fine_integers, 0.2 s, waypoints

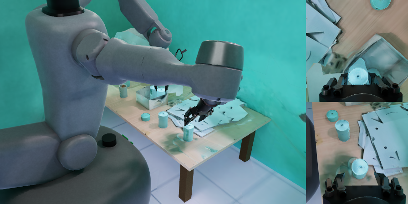R 367 -209 100, 8 49 -87, 99 -17 0, 64. L 463 120 70, 16 16 -98, -71 71 0, 40. Camera -324 -901 755, 51 70 -50, 81 -59 -1
36664,-20945,9970,-21020,-17700,-5641,6402,46289,11983,6967,-11229,27093,1279,4035

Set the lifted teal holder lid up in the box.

36657,-20925,9977,-21023,-17692,-5632,6512,46474,11548,6618,-11241,27109,1201,0
